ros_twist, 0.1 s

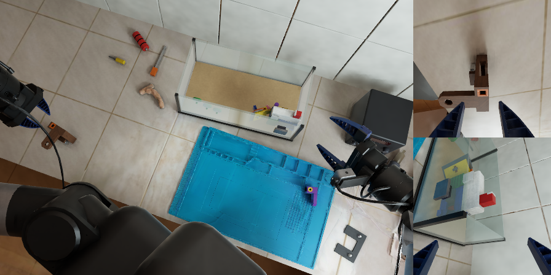R 526 -71 179, 20 92 -33, 42 22 88, 99. L 78 564 128, 3 -21 -98, 99 14 0, 38. Camera 127 12 1055, 21 17 -96, 64 -77 0

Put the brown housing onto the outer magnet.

right_twist: {linear: {x: 0.000, y: 0.000, z: 0.000}, angular: {x: 0.00, y: 0.00, z: 0.00}}
right_gripper: {position: 0.099}
left_twist: {linear: {x: 0.004, y: -0.009, z: -0.048}, angular: {x: 0.00, y: 0.00, z: 0.00}}
left_gripper: {position: 0.038}
